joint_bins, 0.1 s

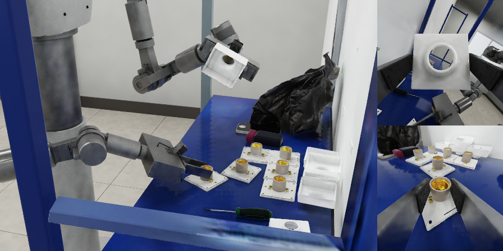R joints 95 -93 -121 -92 -2 33 1, 419 10 32, 78 46 -42, 51 -86 1, 33. L joints -101 -91 108 -109 -87 64 33, 460 45 313, 9 -99 14, -89 -2 45, 86. Camera 635 -953 604, -24 88 -41, 97 26 0

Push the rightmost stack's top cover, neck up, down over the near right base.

128 129 128 125 130 131 128 56 128 128 128 128 128 128 128 190
